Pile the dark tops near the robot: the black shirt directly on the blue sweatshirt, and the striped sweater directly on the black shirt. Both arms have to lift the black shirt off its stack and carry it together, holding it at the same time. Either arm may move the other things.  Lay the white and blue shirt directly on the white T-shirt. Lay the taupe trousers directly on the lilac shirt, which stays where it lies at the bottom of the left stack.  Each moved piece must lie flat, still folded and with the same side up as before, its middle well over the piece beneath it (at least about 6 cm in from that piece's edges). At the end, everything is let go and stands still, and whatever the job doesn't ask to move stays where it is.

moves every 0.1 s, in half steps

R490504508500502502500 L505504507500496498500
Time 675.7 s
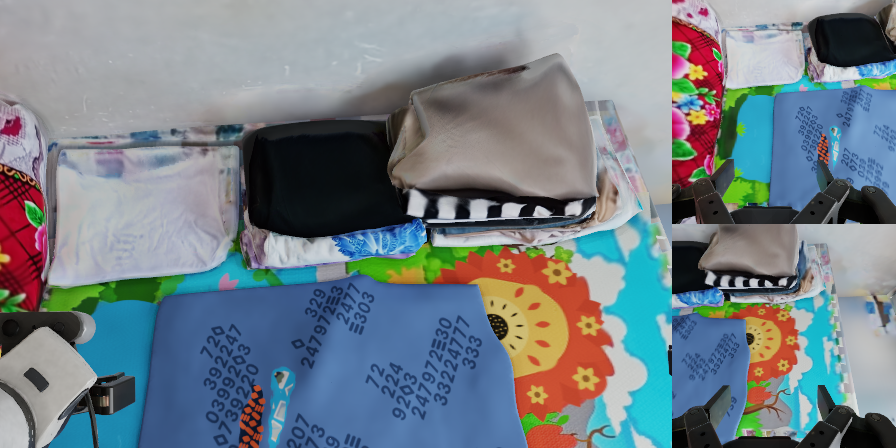C560 R603683311498588547600499506088e593633160 L425682302500589546600499502087e445634153

R479508514497506503500 L511510517498492498500
R457518529496512507500 L521520535497484493500
R435526545495518511500 L533530552496478491500
R434526547495516511500 L533530552496480489500
R429532552493516513494 L536534559494478489494
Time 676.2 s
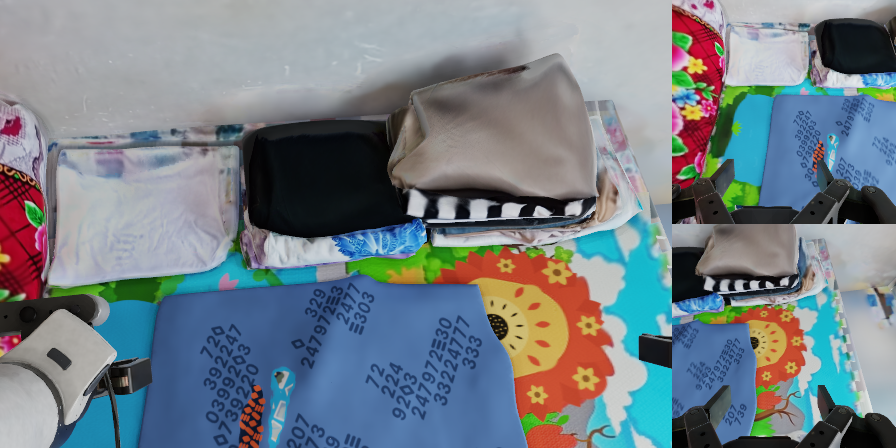C560 R597686314499589546600502498088e593630163 L427685306499589546599496510087e446630156

R426532555493518515494 L537534564495476487494
R419530560492520517494 L540532568493472486494
R433518551493516513500 L534522559494478489500
R431518554493516513500 L534522561494478489500
R426518557493518515500 L535522565495476487500
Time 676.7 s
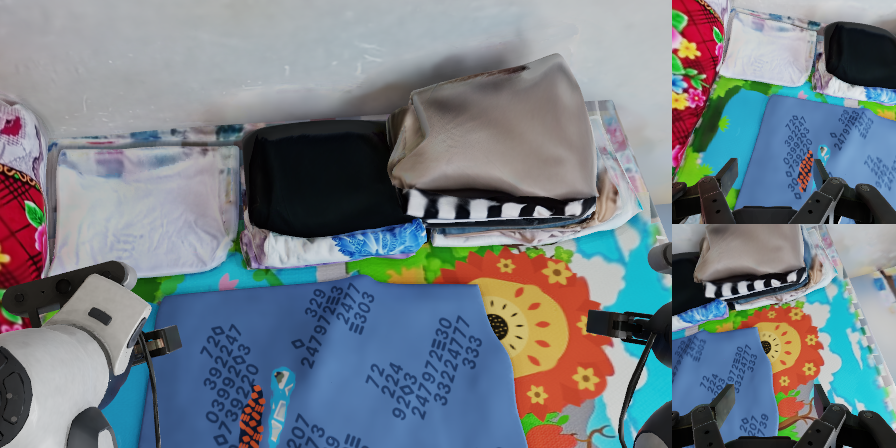C560 R585693322498590543599508486082e592621174 L434693316498590543596490526081e447620169

R417520562492520517500 L538526570495472485500
R431516552493516513500 L530520560494478489500
R429520554493516515494 L529524564494478489494
R426522557493518515494 L529524566495474487494
R417524562494520517494 L533528573495472487494
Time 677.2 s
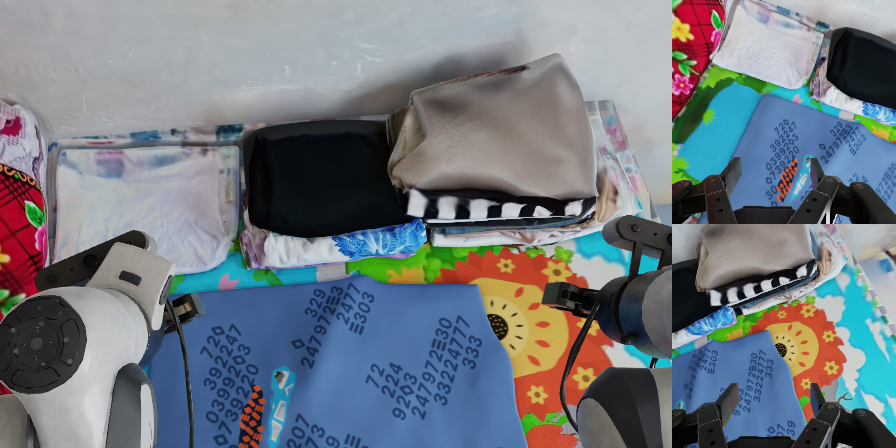C560 R575697329497592540596514476076e590614185 L440697324499591540591484538075e448614180

R429518552495516515500 L525522561496476489500
R429522554495516515500 L529524564496476489500
R428522558493520515500 L530526566497474487500
R421524562492522517500 L535528571495472485500
R433520553493518513500 L529522562497478487500
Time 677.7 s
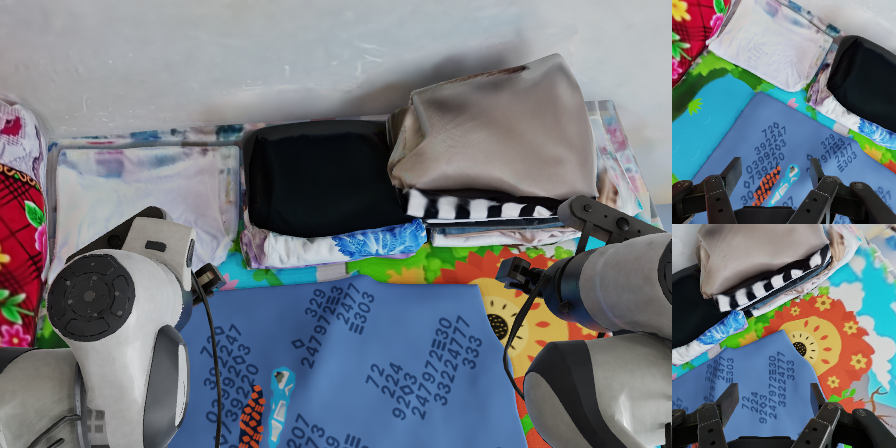C560 R561702338495593537591520464076e587609200 L446703334498593538582480553075e449609195

R434522557493518515494 L530526566495478487494
R433524561495520515494 L532528569495474487494
R424526565494522517494 L537530574495472485494
R437520556495518513500 L531524564497478487500
R434522557493518513500 L530526566497478487500
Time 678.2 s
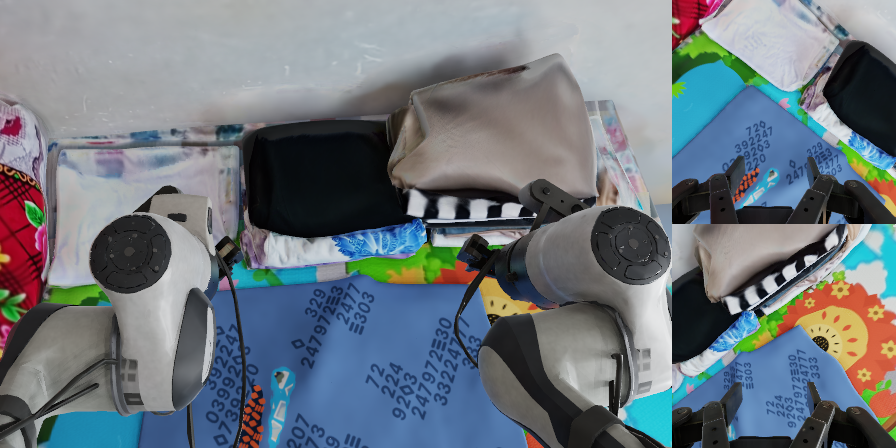C560 R549707345492594535585525453070e585607214 L452709343500594535572476565069e449607209

R433522561493520513500 L530528568497474487500
R428524566493522515500 L533530573497472487500
R442520559495516511500 L525524563498478491500
R440524560495516511494 L527526565496478491493
R437526564495518511494 L528528570496476491493
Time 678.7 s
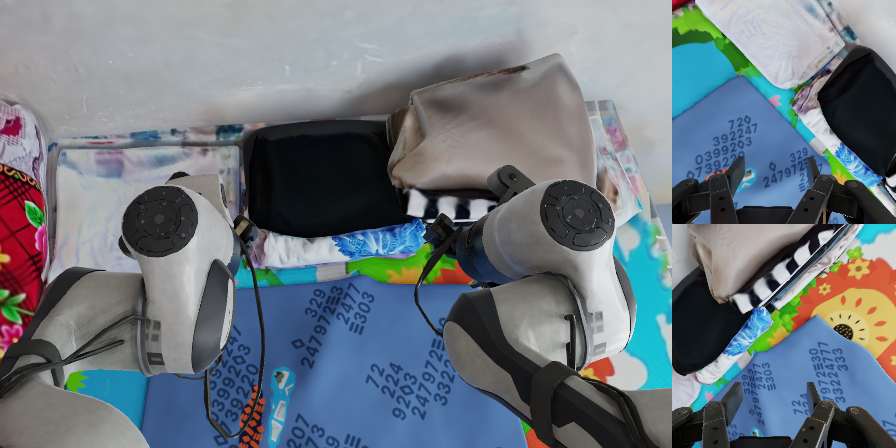C560 R538712353488594532577529443066e584607228 L457714352502594533559472576066e447607222

R428528566495520511494 L531530574496474489493
R440522556496516509500 L527524565498480491500
R436524560495516511500 L528528568498478491500
R435524563495518511500 L528530570496476491500
R426526568495520513500 L533532575496472489500
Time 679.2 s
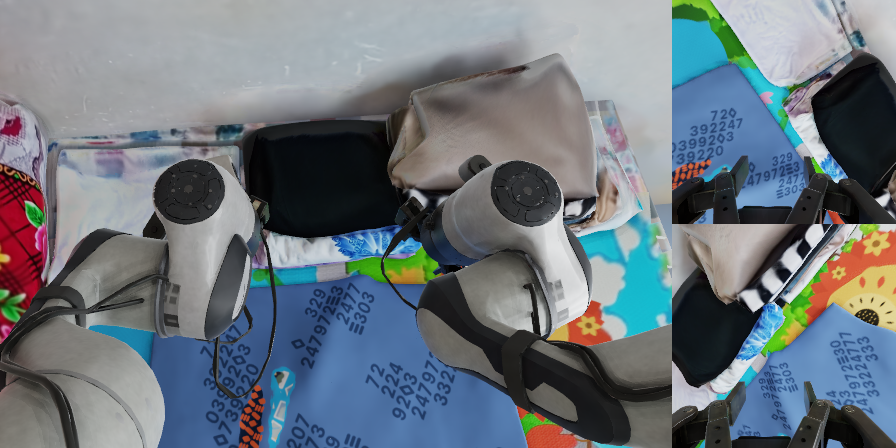C560 R528716360487594531569531434063e585609241 L462719360502595531547471584062e445608233

R434520557495516511500 L529526564498480491500
R430526558495516511494 L530528566496480489494
R427528562495518511494 L534530569496478489494
R422530567495520513494 L539534574496476489494
R438524556496514509500 L534526561497482493500
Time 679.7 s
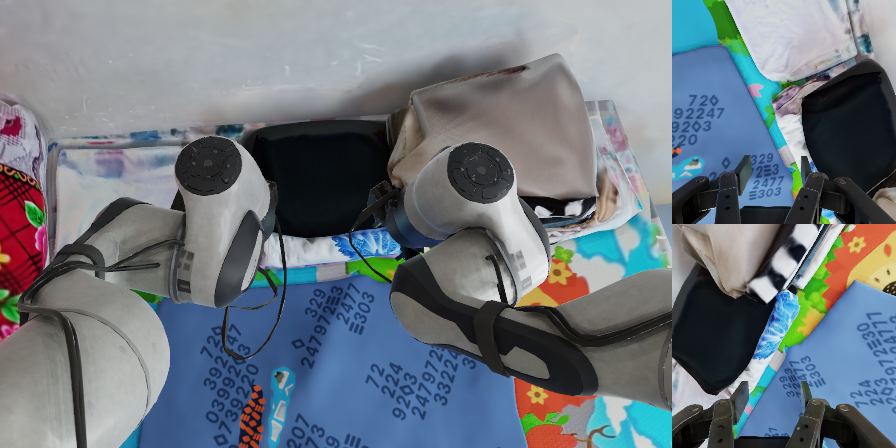C560 R515722369483594529557533425057e584615256 L468725371505595530530470590056e442613247

R445530564496512507500 L531532564497484493500
R453536572497512505500 L528536570497484495500
R457536573497512505500 L523536571497484495500
R464546580497508503500 L522542577498488498500
R471554586 L520548578498494500500
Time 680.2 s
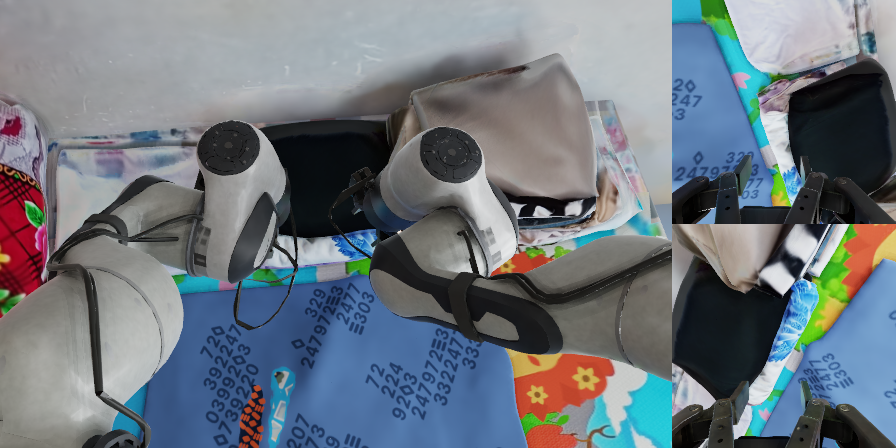C560 R508729380480594528550534421057e582623269 L473732381507595529521470593056e441619258

R480552584 L515544573
R483554586 L514546575
R487552585 L510544574
R489548579 L509540570
R491534561 L508528555
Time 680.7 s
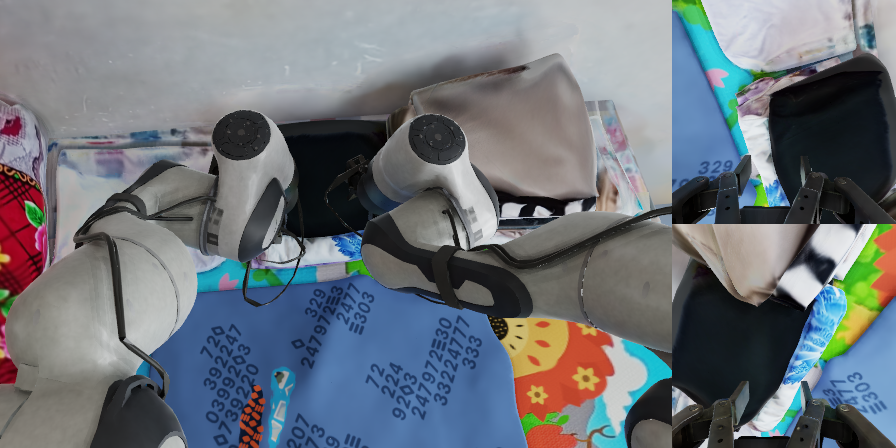C560 R506739392480594528549534420057e579633280 L475740391507595529520470593056e441627269

R490528553 L508524547
R492522547 L505518542
R494518544 L504516538
R495516540 L502514535
R496514536 L501514531
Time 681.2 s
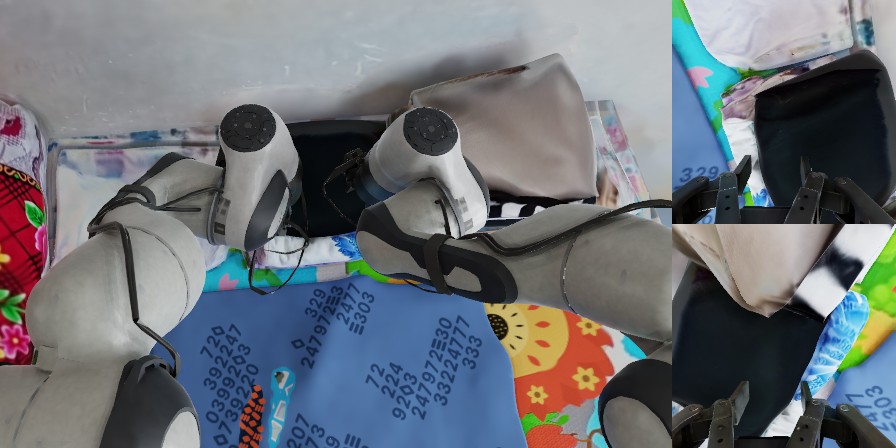C560 R506743398479594528548534419057e577639285 L476744396508595529520470593056e442632274

R495512530 L502510527
R496510526 L501510525
R496508526 L501508523
R498508526 L501508523
R499508524 L501508523
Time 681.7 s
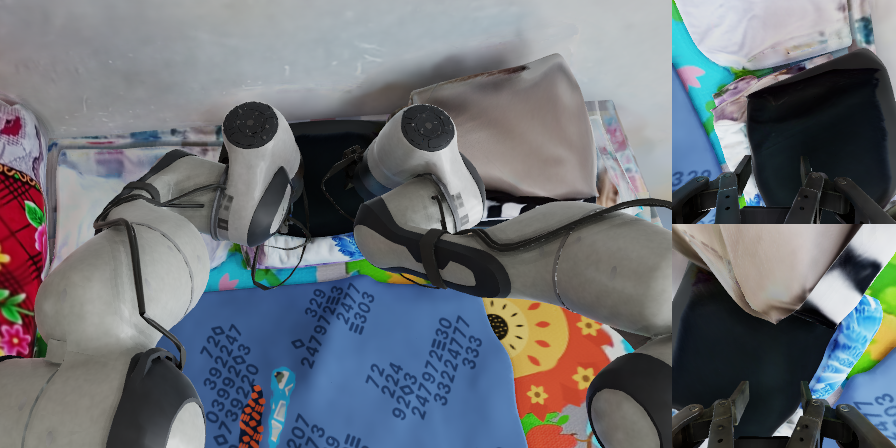C560 R505746402479594528548534419057e577643287 L476746399508596529520470593056e442635277

R498506520 L500506518
R499504516 L500502516
R499500512 L499500512
R500498510 L498498510
R500498510 L498498510
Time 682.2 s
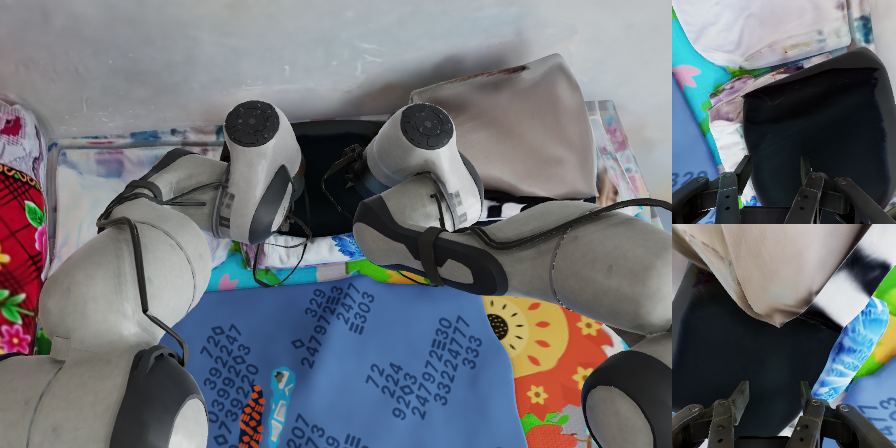C560 R505747403479594528548534419057e576645288 L477747400508596529520470593056e442636278

R500498508 L498500510
R498498508 L500500508
R499500506 L501500506
R499502504 L501502504
hold
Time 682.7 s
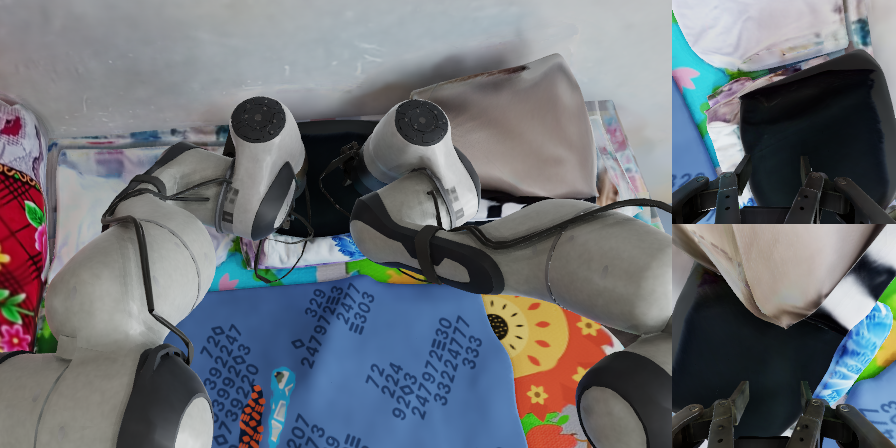C560 R505747404481594528550534420057e575645289 L477746402506596529520471593056e443637278

hold
hold
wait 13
R502502498 L502504498500498498500
R506508501 L504508499
R508514502 L508514500
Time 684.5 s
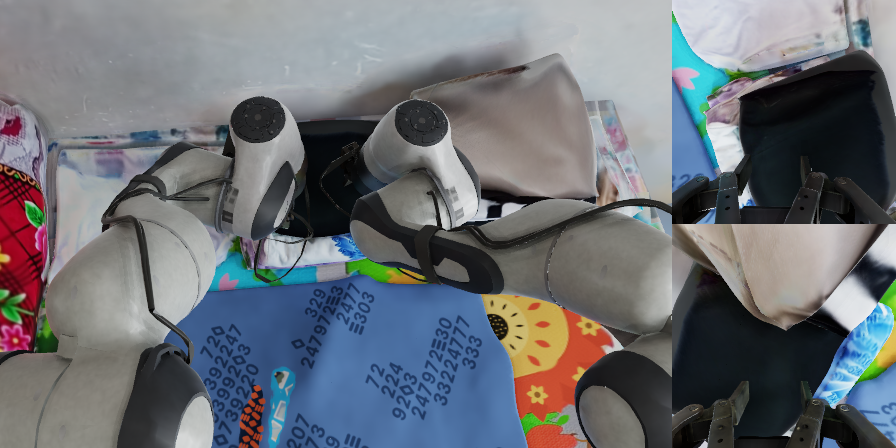C560 R505747404481594528550534420057e575646289 L476747402506596528520471594056e443637279

R508514502 L508514500
R510518502 L510518500500498500500
R510522502500498502500 L512522501
R512526503 L512526503500496500500
R510524502 L509522504
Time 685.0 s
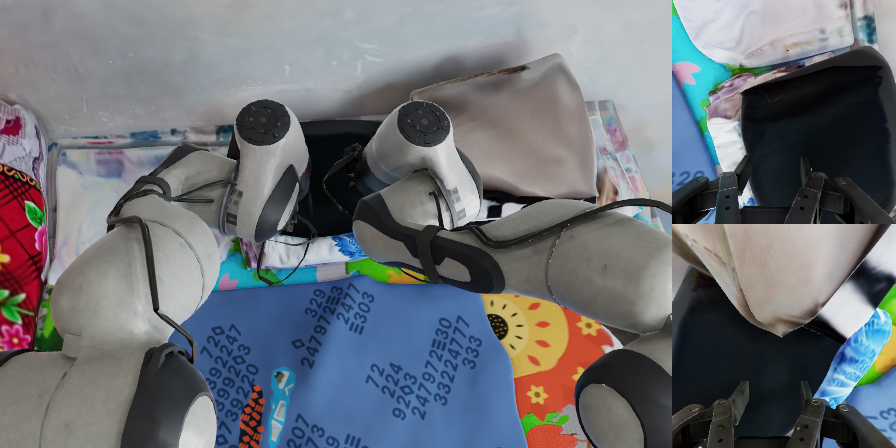C560 R507749405482594527550533420057e576646289 L478749401505596528519472594056e444638279

R505524503 L505524507
R500524502 L502524509
R498524502 L502524511
R498526502 L502526511
R497528503 L502528511
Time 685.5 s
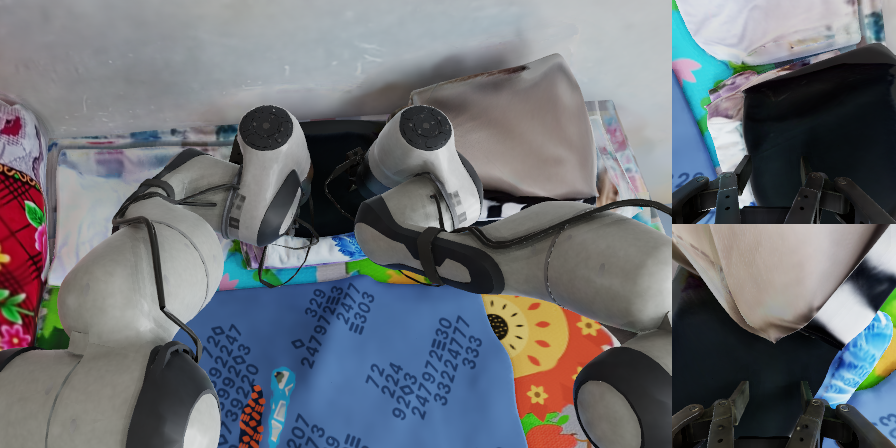C560 R507752405481595527551532420057e576648290 L478752400505596527518473594056e444639280

R499528504 L502526511
R499528504 L502526511
R499530504 L502526511
R499534504 L502526511
R499538504 L502530509
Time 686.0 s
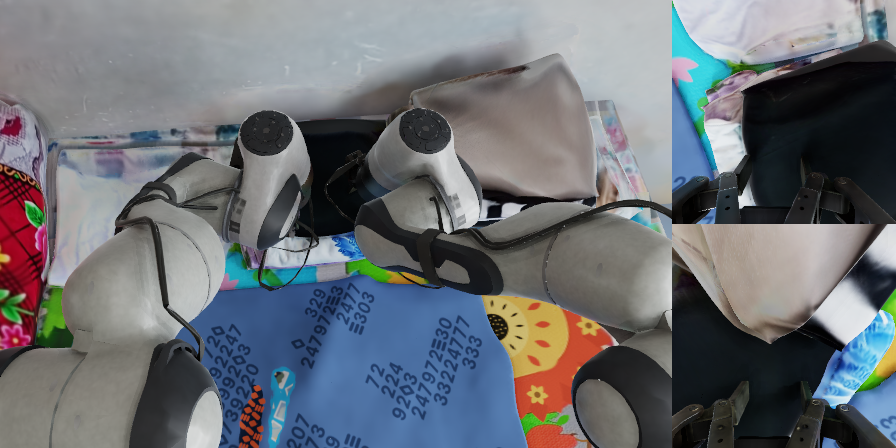C560 R507753404481595526550532420057e576648290 L478753401505596527518472594056e444640281

R501542504 L502536509
R501540506 L503540507
R501540506 L503544507
R500500500500500500500 L500500500
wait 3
R500508500 L500508498
R500514500 L500514498
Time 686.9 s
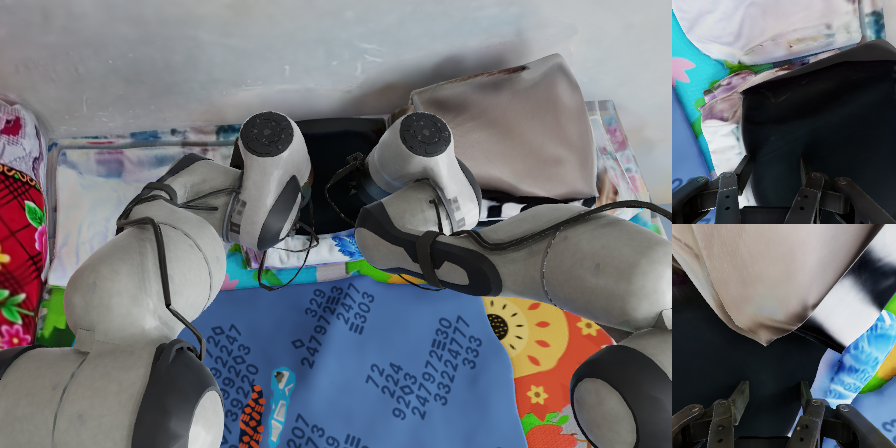C560 R507755404481595526550533420057e576649291 L478754401505596528518471594056e445640281

R500512500500500500460 L500514498500500500460
R500512500500500500460 L500514498500500500460
R500514498500500500460 L500512498500500500460
R500520498498500500461 L500518492498500500461
R503526495498500500473 L498522489496500501475
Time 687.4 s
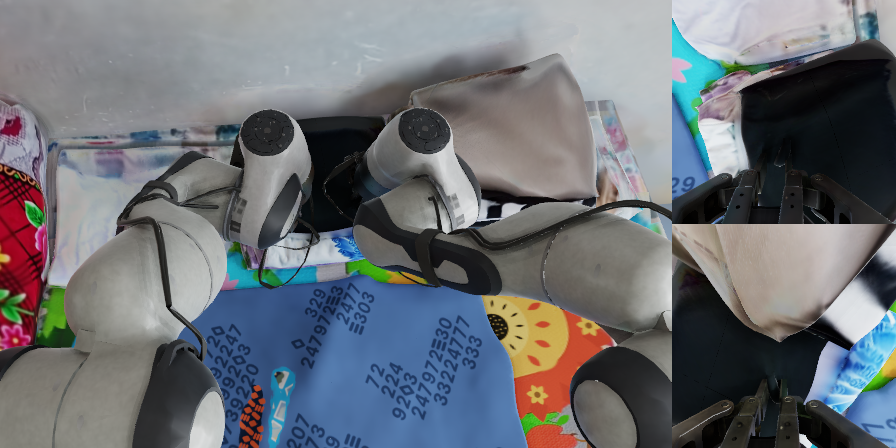C560 R506752406481594528551534421016e575648290 L478752402505595530518470594023e445640281

R506536489496500499485 L498524491496500499476
R506534491496502499485 L498524491496500499477
R506534491496502501485 L498524491496500499477
R506534491 L498524491
R506532491 L498524491
R506532491 L496524491
R506532491 L496524489
R506526491 L496518489
R506520491 L497514487496500501481
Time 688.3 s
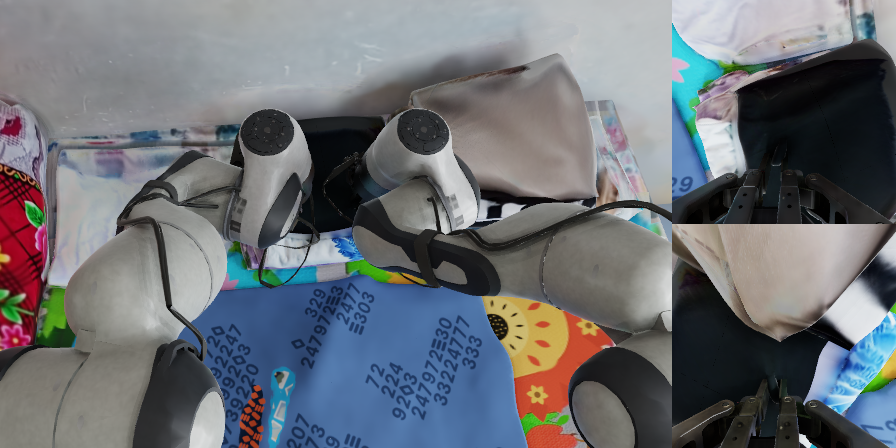C560 R506752405481594528551534421015e575648290 L479752403505595530518469593015e445640280

R508512492 L497506485496500501484
R508502492 L495498485496500501484
R491496486 L480490479496500501485
R474488480496504501490 L463482473
R452480467496504501490 L441474462
R437476460496504501490 L426470455
R433470459496504501490 L422466452
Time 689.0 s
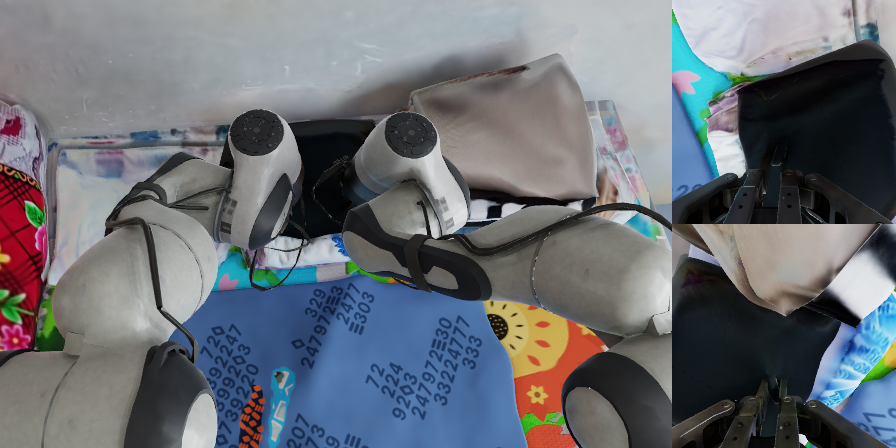C560 R502751403481594528552534422015e573648290 L474751401504596529519471594015e444638279

R454472467496506501490 L441466460
R455458461496506501490 L444452455
R453448455496508501490 L444442449
R463452461496508501490 L457450456
R478460471496508501490 L471460463
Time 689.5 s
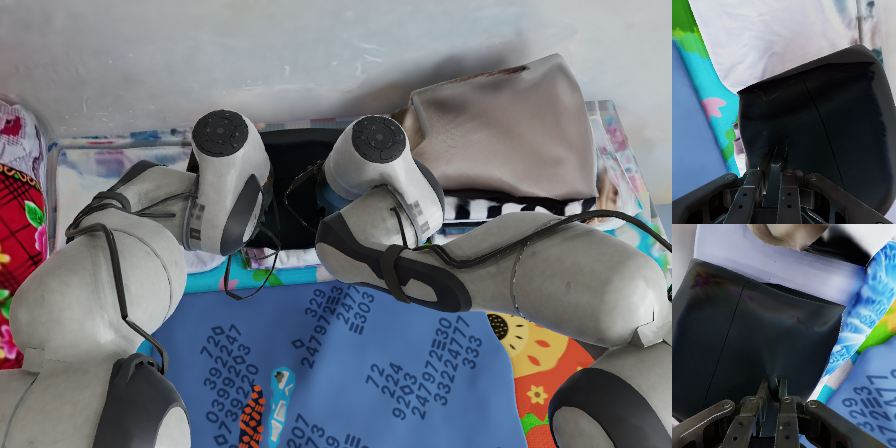C560 R490747397481594527553533422015e569646287 L462746395503596528519472594015e440632273

R496472483496508501490 L489470475
R508480492498508502490 L503478484501500494490
R511484494498510502490 L506482489501500494490
R511484496497510503490 L506482489501500494490
R507484495497508503490 L503484488
